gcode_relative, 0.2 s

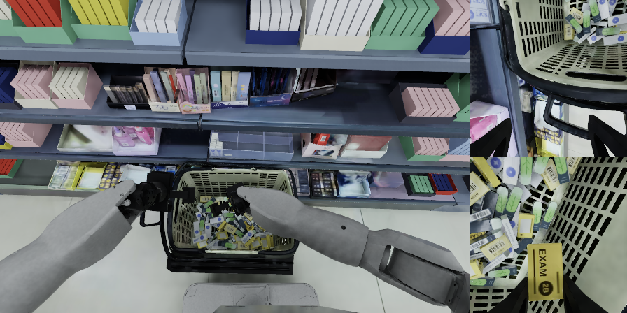R 464 53 412, 34 9 -94, 85 40 34, 29. L 433 267 579, 43 -9 -90, -90 7 -44, 67. Base. Camera 160 61 1260, 50 0 -87, 0 -100 0

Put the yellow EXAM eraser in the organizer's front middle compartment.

T1 G91 G1 X-6.3 Y-5.7 Z20.4 A-4.6 B-2.2 C5.5 S19.3
T2 G91 G1 X0.0 Y0.0 Z0.0 A0.0 B0.0 C0.0 S66.8
